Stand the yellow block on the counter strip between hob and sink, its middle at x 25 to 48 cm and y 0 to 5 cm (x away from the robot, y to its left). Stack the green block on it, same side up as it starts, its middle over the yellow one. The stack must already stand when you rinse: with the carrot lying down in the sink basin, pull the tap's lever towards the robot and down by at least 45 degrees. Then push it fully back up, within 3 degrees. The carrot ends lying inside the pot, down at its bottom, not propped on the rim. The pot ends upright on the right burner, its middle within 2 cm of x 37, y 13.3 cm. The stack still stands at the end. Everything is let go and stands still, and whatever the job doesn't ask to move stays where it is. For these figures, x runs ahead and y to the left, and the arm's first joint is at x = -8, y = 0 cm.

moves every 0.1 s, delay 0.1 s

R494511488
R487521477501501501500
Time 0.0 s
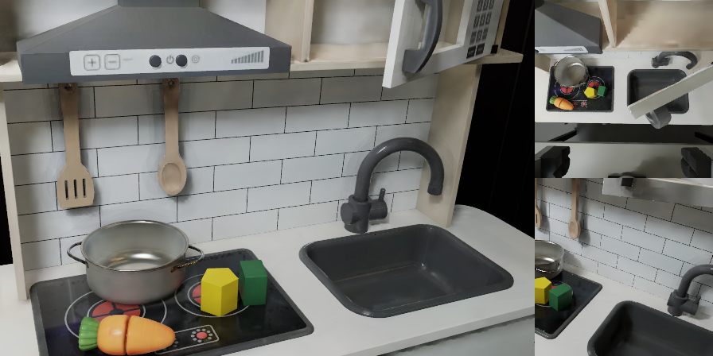C522 R533505387491599514592503540079e584473270

R477541465501497501500
R469556457501494502500
R464568455501487503500
R462573456501482503500
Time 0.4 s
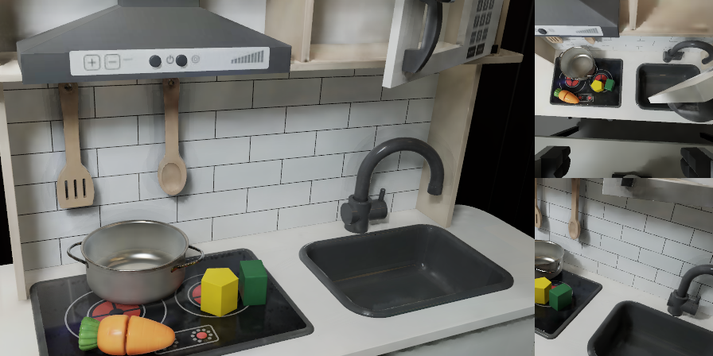C522 R526515380490599512589503545078e586475268

R462576463501475504485
R462578471501470504485
R464578484500466504500
R465579494500463504507
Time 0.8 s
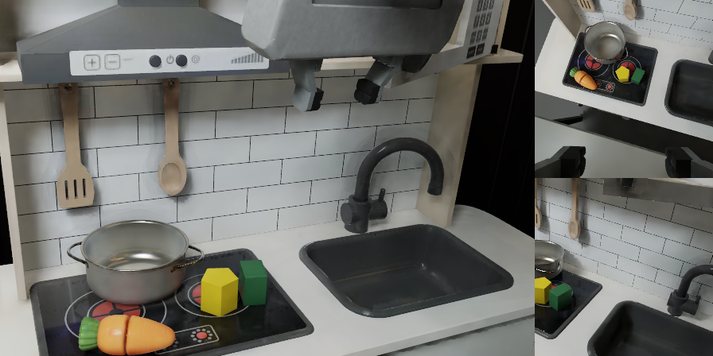C522 R514536370485598510576505565059e593476270

R467577508500460504500
R468575519499459504500
R469572530500459503500
R470571539501459502500
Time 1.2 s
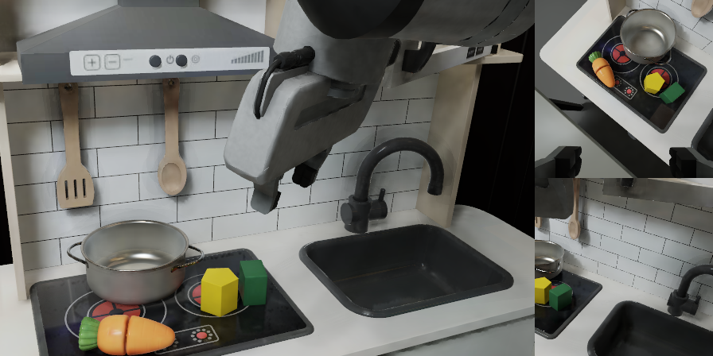C522 R505556371478597505543505590062e591469285

R470568546502459501500
R470564551503460500500
R473555549504465499500
R476547546505471498500
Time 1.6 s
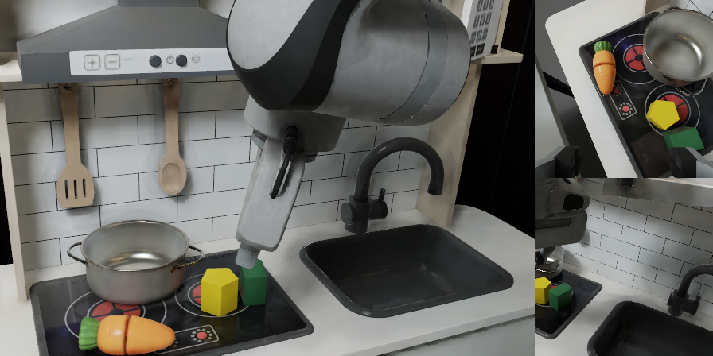C522 R498574382474597498504503600062e576461309

R483533532504481498500
R488520520502489498500
R493510510501495499500
R495504505
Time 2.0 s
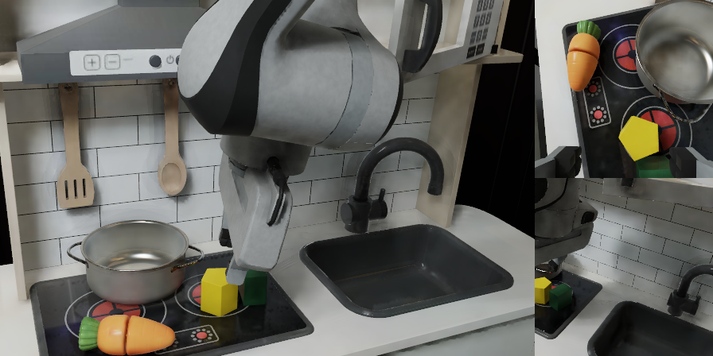C522 R494583391477597496485501599062e561461321

R497502503
R498502502
R499502501
R500503501
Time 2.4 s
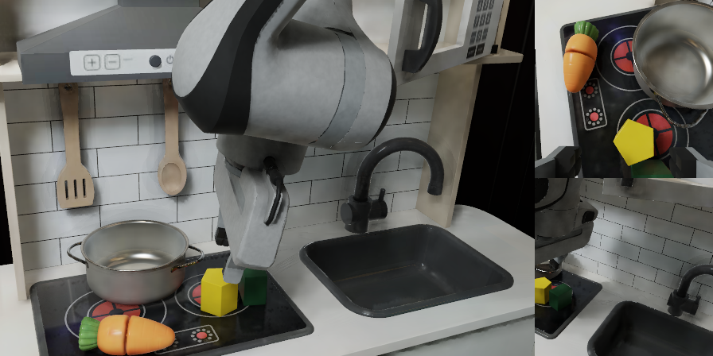C522 R493583392476597496483500599062e560461322

R500502501
hold
hold
hold
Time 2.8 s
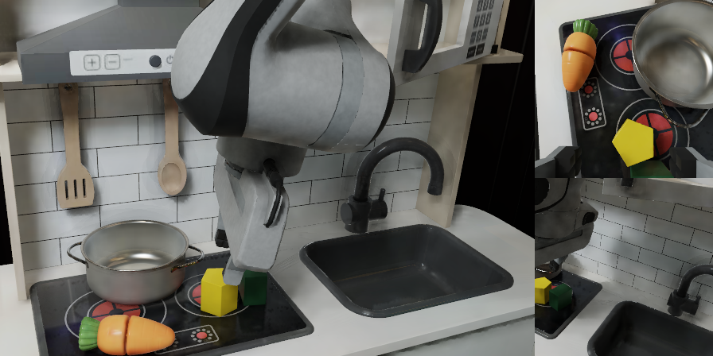C522 R493584392477597496483500599062e559461323

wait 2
R497513499500502500500
R495526498500503500500
R494535498500503500500
R495539498
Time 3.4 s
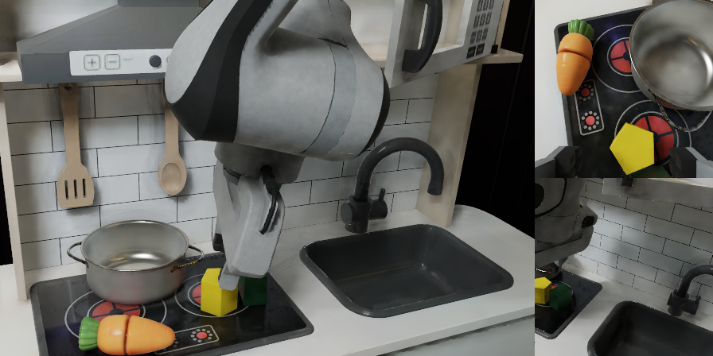C522 R492587392475597496485500599062e556461324

R497529499
R496517500
R496506501
R496500500
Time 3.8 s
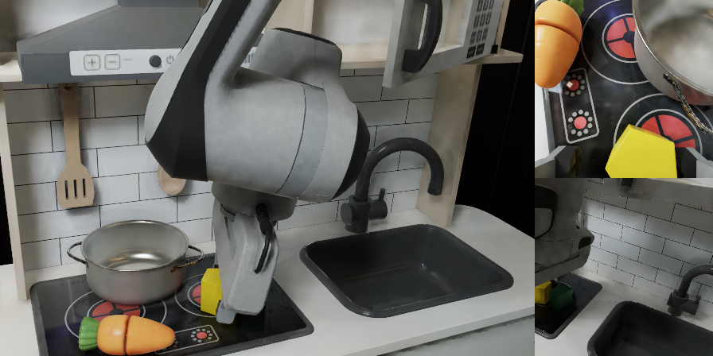C522 R492595391476597497487500599062e548463328

R496498499
R497499498
R498499498
hold
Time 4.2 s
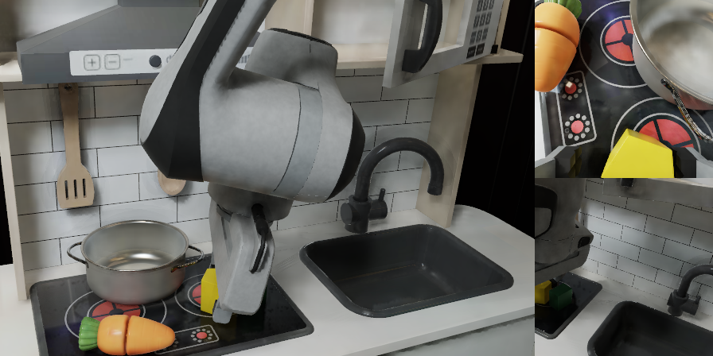C522 R491595391476597497486500599062e548464328

hold
hold
R502499501
hold
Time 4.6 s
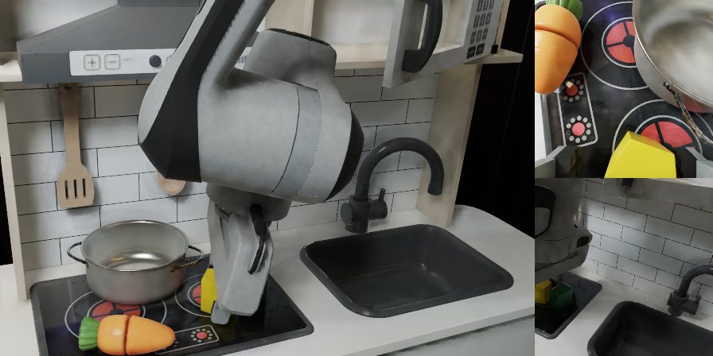C522 R490595391476597497486500599062e547464328

hold
hold
hold
R500499499500500500494
R500499499500500500494
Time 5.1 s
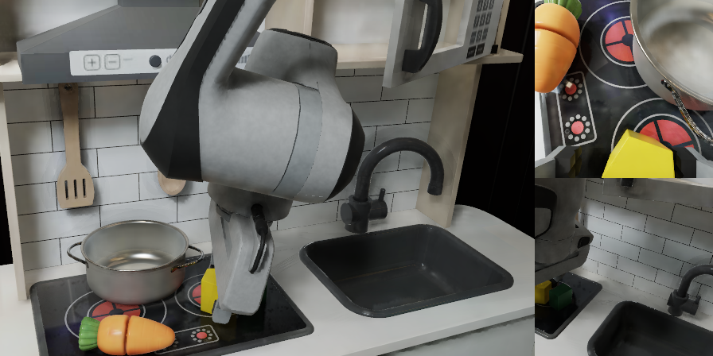C522 R491595391476597497486500599061e548464328

R500499499500500500487
R500499499500500500487
R500499499500500500494
R500499499500500500487
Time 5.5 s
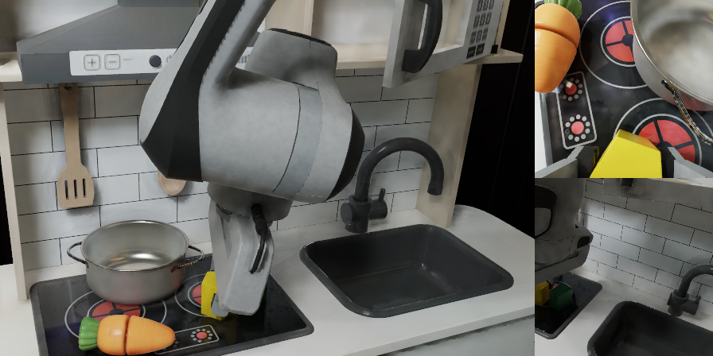C522 R491595391476597497486500599039e548464328

R500499499500500500487
R500500499500500500487
R500500499500500500494
R500500499500500500494
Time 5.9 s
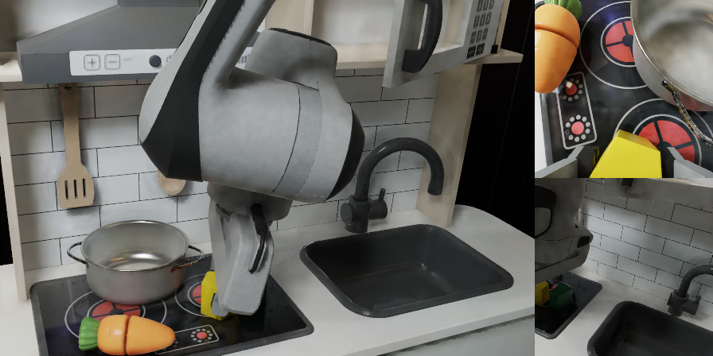C522 R491595391476597497486500599037e548464328

R502487496500505499494
R504474492500510498504
R508469488500517498500
R513469485499522498500
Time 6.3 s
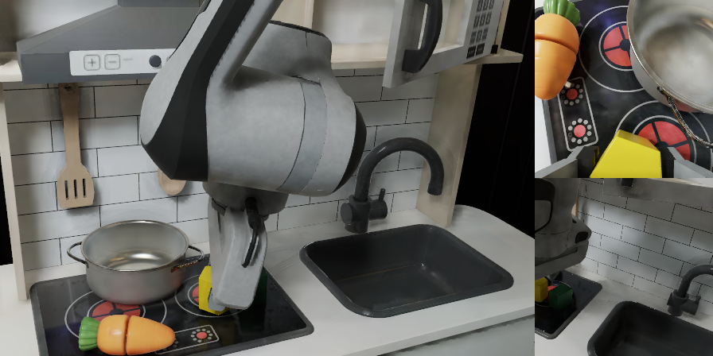C522 R490592391478598499491499600037e550463326

R517477485498524499500
R518484485497524499500
R518491486497524498500
R518494488497525498500
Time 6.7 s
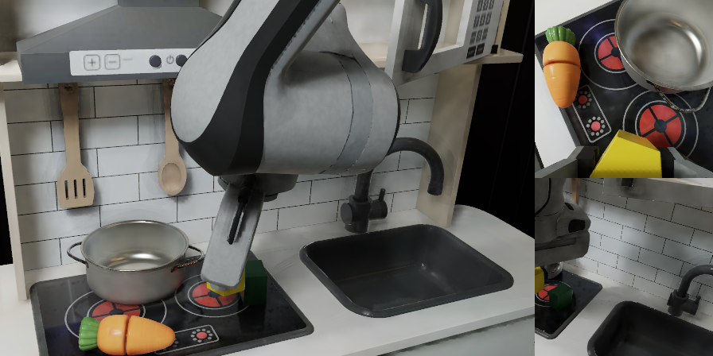C522 R493585388479598503514500599037e560461321

R518496490498526497500
R519497491498526497500
R523499492499528498500
R527500491499529498500
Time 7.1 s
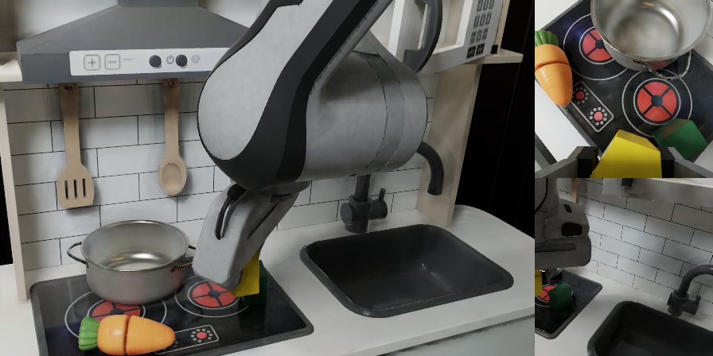C522 R497584386483598507538500593037e564460317

R530501495500531498500
R530502499501533498500
R529504502502536499500
R529506503502539500500
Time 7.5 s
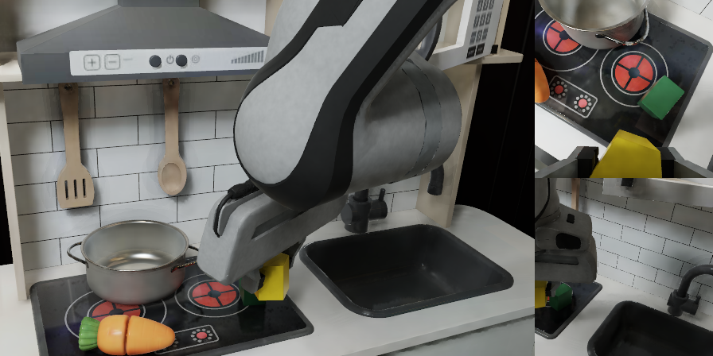C522 R505584385488599511564499576037e567460313

R527508504503541500500
R526509505503541501500
R523510506504540501500
R522512507504538502500
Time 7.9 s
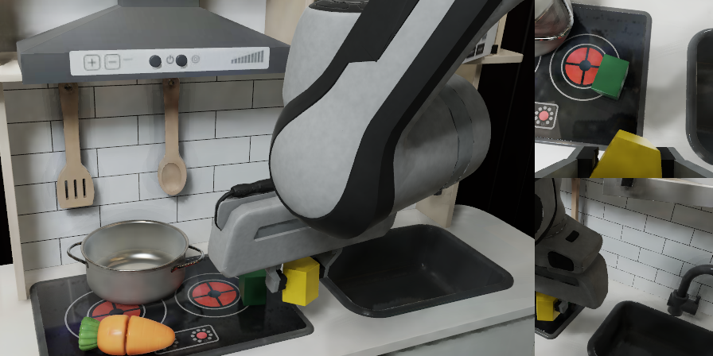C522 R513586387494598517589498545037e565460310

R520515507504534502500
R518518507503531503500
R514521506502524503500
R510522506501519503500
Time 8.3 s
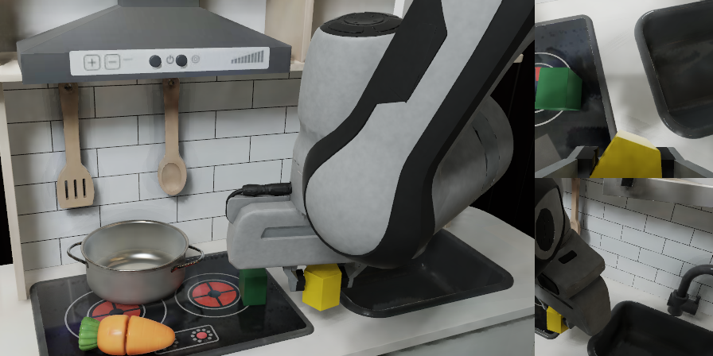C522 R519589389499597524599497513037e562460310

R507522505500514502500
R506522504499511502500
R502517503499507502500
R499512504498504503500
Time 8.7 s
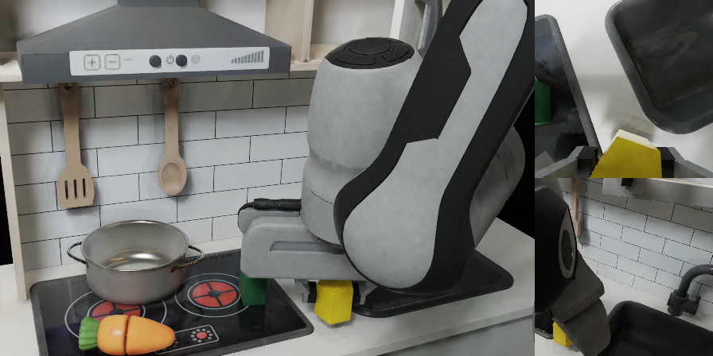C522 R523593390502597526600498499038e558460314

R496507504498502502500
R495505504
R495504504
R495504504
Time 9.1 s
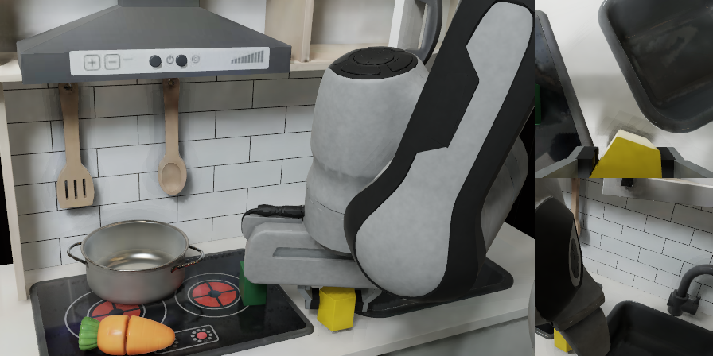C522 R523595390502597525600499498038e558460317

R496504504
R497503503
R499502502
hold
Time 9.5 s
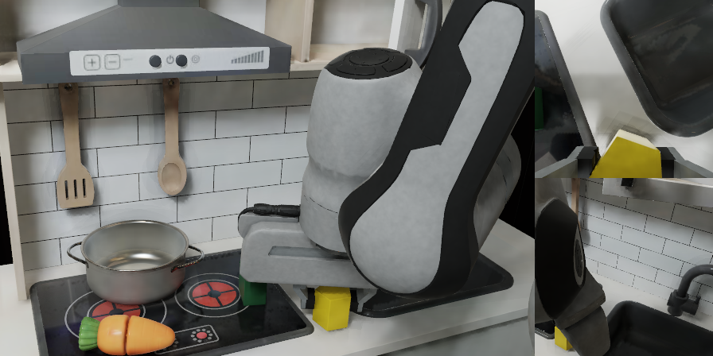C522 R522596391501597524600499497038e558461319

hold
hold
hold
hold
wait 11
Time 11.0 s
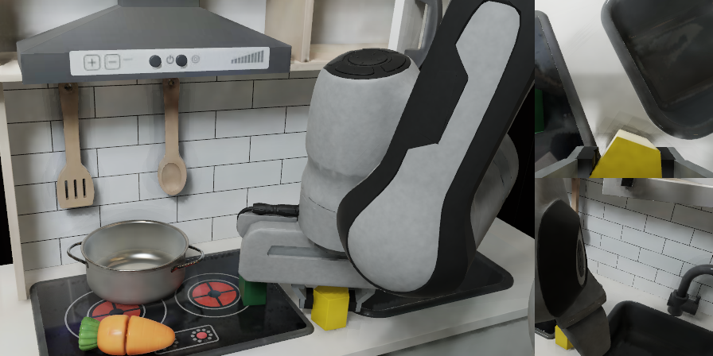C522 R522596391501597524600500497038e557461319

hold
hold
hold
hold
hold
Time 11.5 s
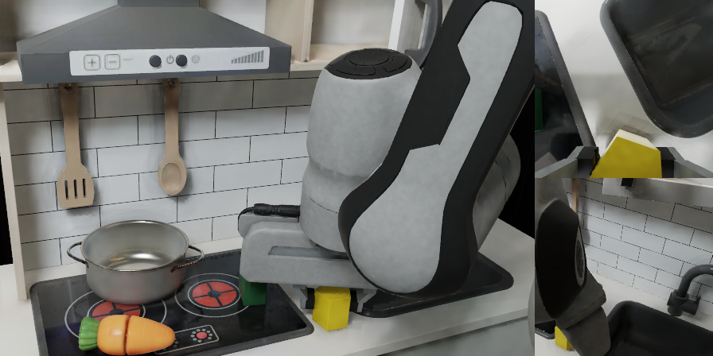C522 R522596391501597524600500497038e558461319

hold
R499500500500500501535
R499500500500500501535
R499500500500500500525
hold
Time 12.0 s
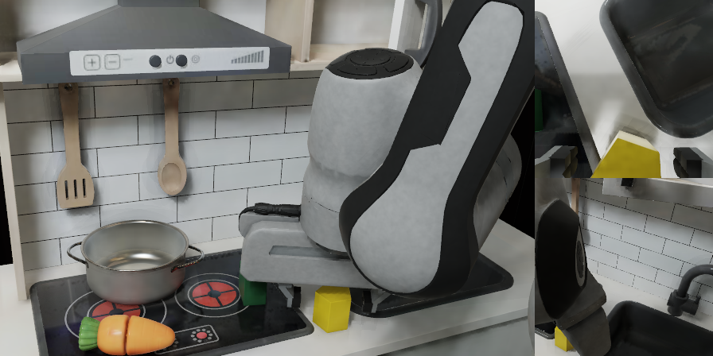C522 R522596391501597524600500496070e558461319

hold
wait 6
R499487500501500500500
R498473501503500499500
R490465503503497499500
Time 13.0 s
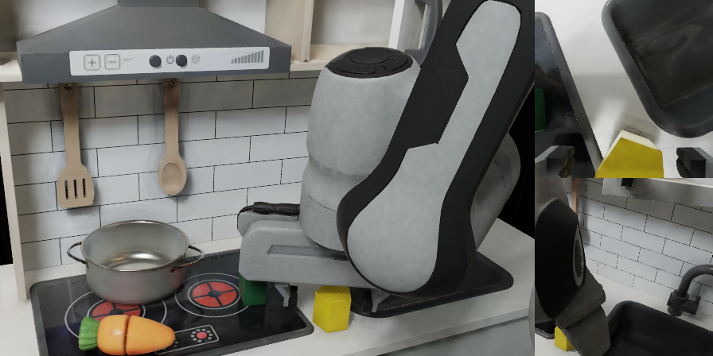C522 R521595391501597524600500497072e558461317

R483461504503494499500
R466468510501488499494
R453477517499483500494
R449490521497482500487
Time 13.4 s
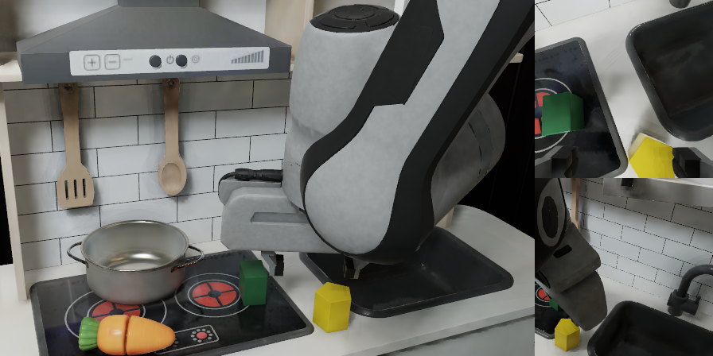C522 R515585392499596528600500505065e560460309

R451502523495484499488
R467509518494490499492
R480512514494494499506
R490511510495498499500
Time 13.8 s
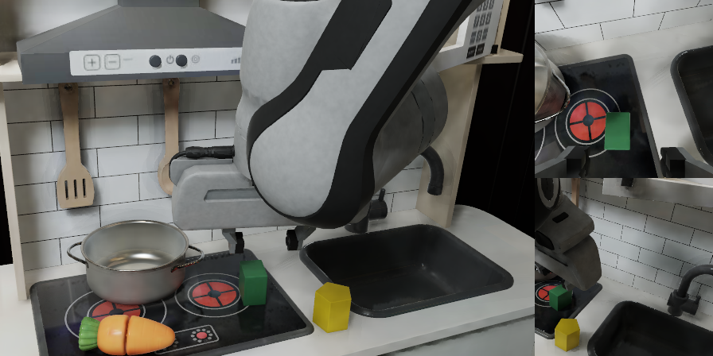C522 R503582396495596527598500520050e559460313

R495509507496499499500
R497506505
R498505505
R498504505
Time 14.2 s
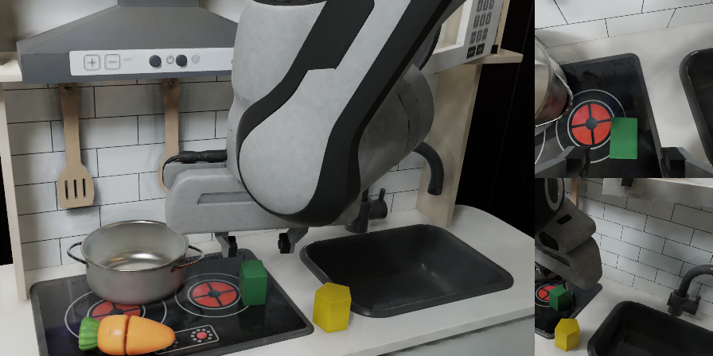C522 R501583398495597525598499521050e557460317

R498503503
R498502502
hold
hold
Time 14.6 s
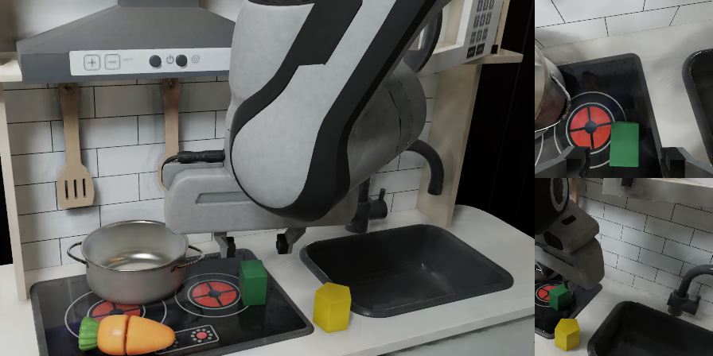C522 R501584399495597523598500521050e557461319

hold
R501499499
R501499499
R501499499
R501499499
R501499499
R501499499
R501499499
R501499499
R501499499
R501499499
R501499499
R501499499
R501499499
R501510501
R500521503
R500529505
R498534507
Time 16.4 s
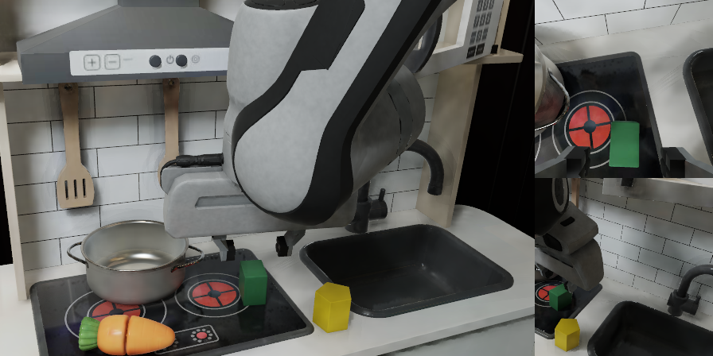C522 R501586399497597524598498522050e556461321

R497529507
R495520507499501503500
R493512508500501503500
R493507508500501503500
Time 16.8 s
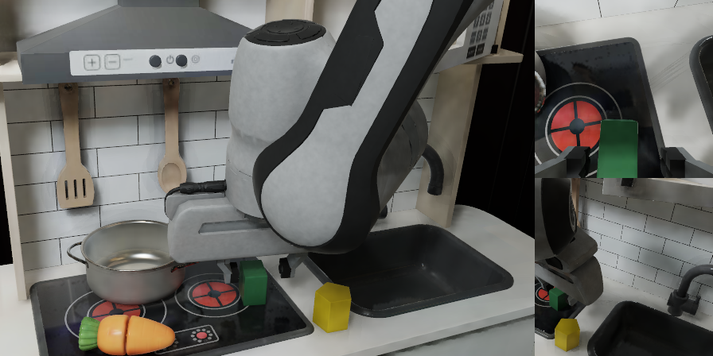C522 R502592398497597523598498522050e555462327

R494505508
R494505507
R495506506
R496505504
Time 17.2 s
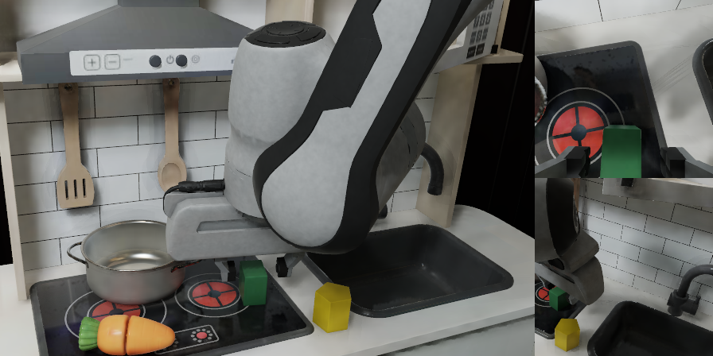C522 R501592400496597524598499521050e554463328

R497504502
R498501500
hold
R500498498
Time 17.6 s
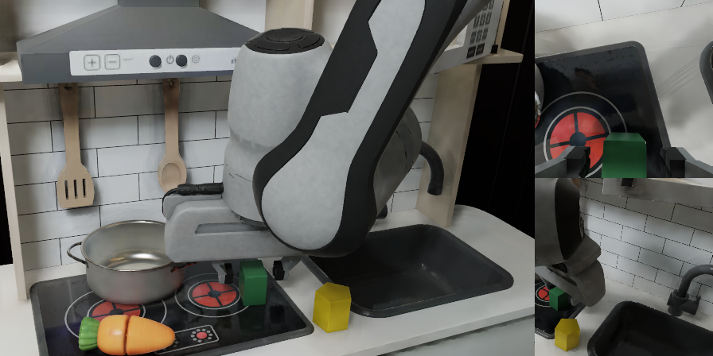C522 R500594401495597523598500521050e554463331

R500498498
R501498499
R502498499
R502498499
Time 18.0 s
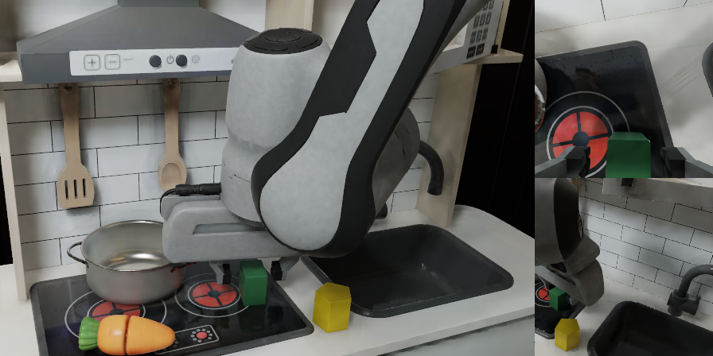C522 R500594401495597523598500521050e554463331

R502498499
R502498499
R501498499
R501498499
R501498499
R502499498
R502500498
R502500498
R502500498
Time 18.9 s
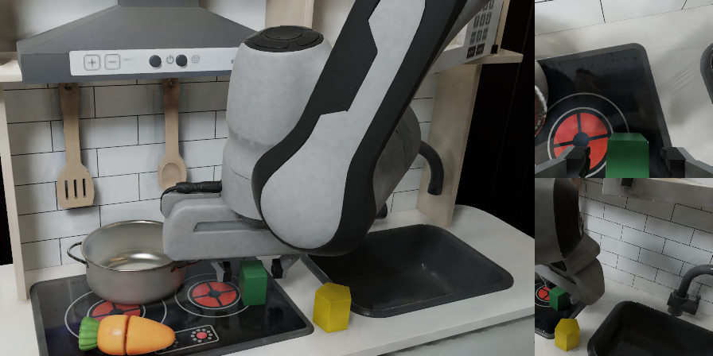C522 R500593401495597523598500521050e554463331

hold
hold
hold
hold
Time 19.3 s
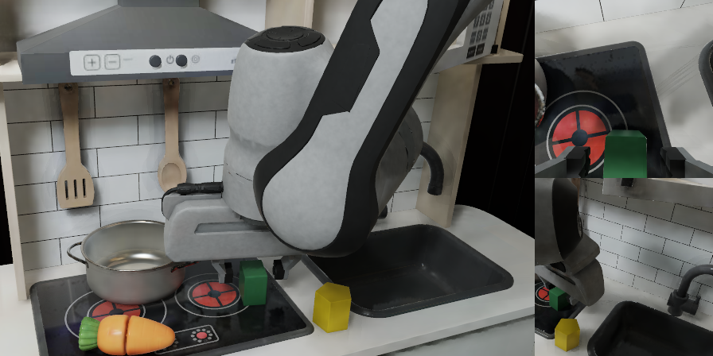C522 R500593400495597523598500521050e554463330

hold
R500501500500500500494
R500501500500500500494
R500501500500500500487
R500500501500500500487
R499500501500500500487
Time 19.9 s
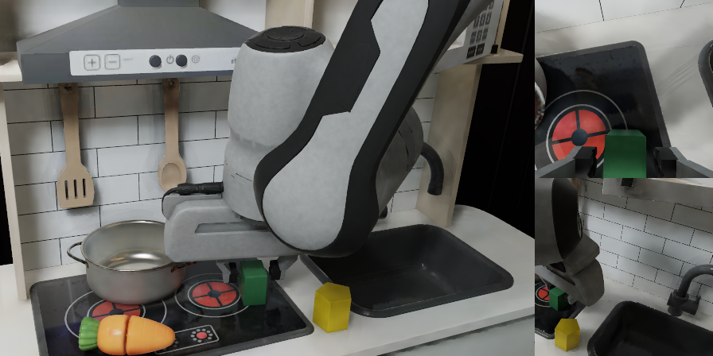C522 R500593400495597523598500521033e554463330

R500501501500500500487
R500501501500500500494
R500501501500500500487
R500501501500500500494
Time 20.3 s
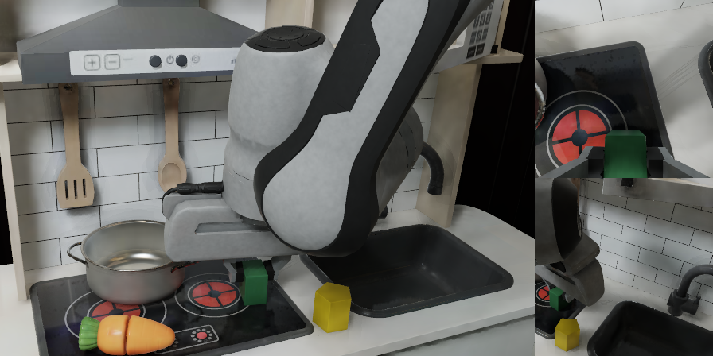C522 R500593400495597523598500521025e554463330

R500501501500500500494
R504490499501503499494
R508479497502506498504
R517473494503511499500
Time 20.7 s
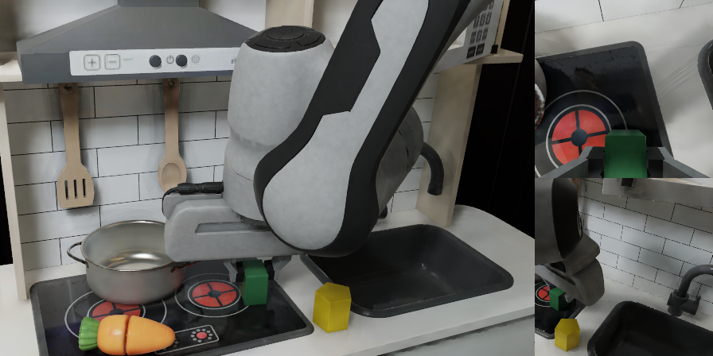C522 R501593400495597524598500520025e554463329

R524471489503516499500
R535472481502523500500
R544475476501528501500
R545479476501528502500
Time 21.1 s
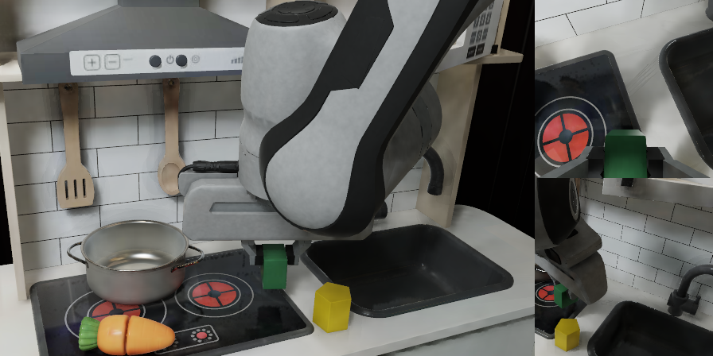C522 R508587399501597525600498503025e557461319

R543482477501525502500
R537488480501519502500
R532494482500515502500
R520500488500510501500
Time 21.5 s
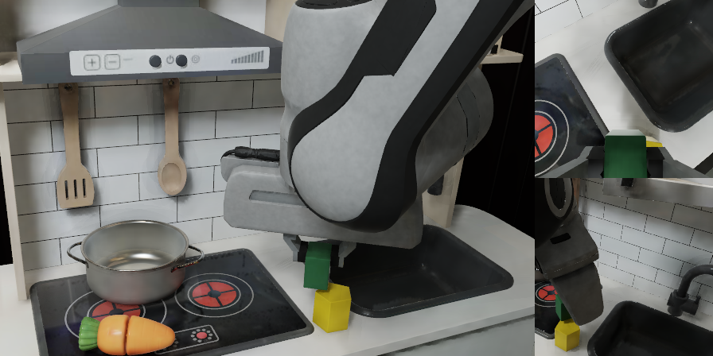C522 R519583393506597524598499480025e562460307

R510505493500508501500
R503505497500505501500
R499503499500503501500
R498502500
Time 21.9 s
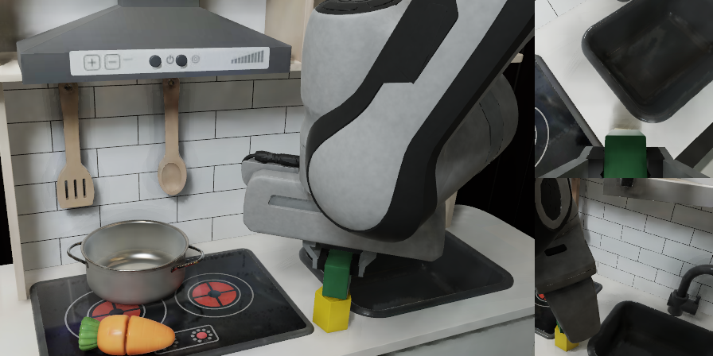C522 R523584391507597523596499473025e563460303

R497501501
R497501501
R497501501
R497501501
R497501501
